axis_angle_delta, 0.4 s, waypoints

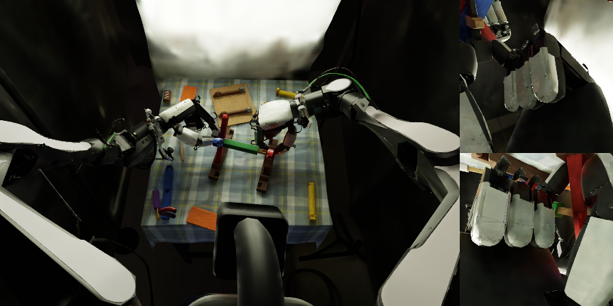R 417 -83 35, -79 17 -59, -24 -97 5, 13, tips 45 91 65, 46 52 71, 24 75 6, 38 73 -9, 50 73 -26. L 425 76 97, -24 -97 2, 97 -24 4, 16, tips 39 -93 70, 39 -50 72, 23 -73 11, 38 -73 -4, 48 -73 -18. Camera -12 25 755, 50 1 -86, 3 -100 1

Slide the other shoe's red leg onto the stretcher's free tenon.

right position: -0.4 1.3 0.4; rotation: 0.65 0.76 0.01 2.0; gripper: 0.0; thumb: 0.0 0.0 0.0; index: 0.0 -0.1 0.0
left position: 0.1 0.0 0.2; rotation: -0.96 -0.23 0.14 0.5; gripper: 0.0; thumb: 0.0 0.0 0.0; index: 0.0 0.0 0.0
